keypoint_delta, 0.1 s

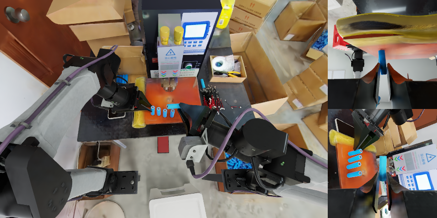R 53 389 167, -85 15 50, 14 -86 49, 13. L -54 491 213, 49 87 -4, 12 -2 99, 13. Camera 642, 1 92 40, 100 -1 0

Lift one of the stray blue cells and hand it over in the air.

R500500500502488507498511493 L493502494510492496513493523
